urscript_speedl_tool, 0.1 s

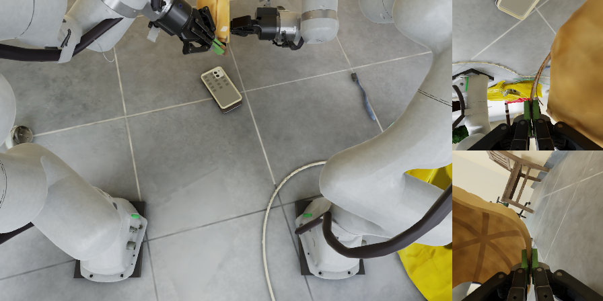R 14 753 683, -100 0 -1, -1 90 43, 6. L 3 647 518, 72 68 -12, 31 -16 94, 5. Camera 920, 3 94 35, 100 -4 0

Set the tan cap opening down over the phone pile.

speedl(in_tool([-0.005, 0.006, -0.010, -0.02, 0.06, 0.00]), a=5) # right
rq_move(132) # right
speedl(in_tool([0.009, 0.009, -0.003, -0.04, 0.04, 0.00]), a=5) # left
rq_move(255) # left
